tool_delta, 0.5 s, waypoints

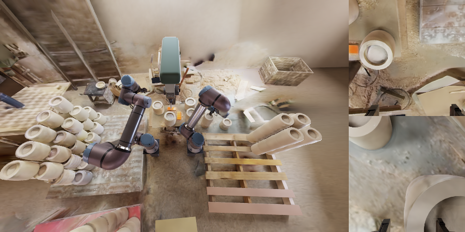R 499 1275 796, 0 100 0, -70 0 -71, 60. L -314 784 719, -3 88 48, -100 -2 -2, 88. Camera 1534, 0 86 51, 100 0 0

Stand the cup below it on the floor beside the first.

R501501503500500500499
